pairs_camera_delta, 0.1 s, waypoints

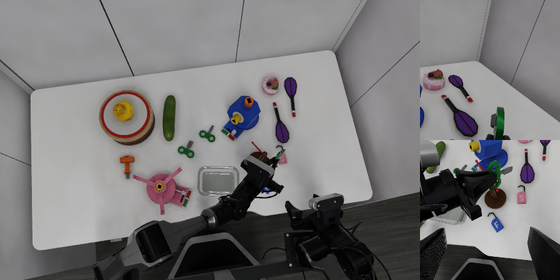R 254 171 977, -33 -44 84, 95 -17 28, 78. L 200 67 1104, 63 -58 52, 77 54 -34, 6. Camera 1257, 0 -27 -96

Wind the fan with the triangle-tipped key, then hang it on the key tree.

R: position x=-1 y=+0 z=+0 rotation rx=+0.1 ry=+0.1 rz=-0.1 grip=+1 | L: position x=-6 y=-6 z=-6 rotation rx=+0.6 ry=+0.2 rz=+0.5 grip=-6
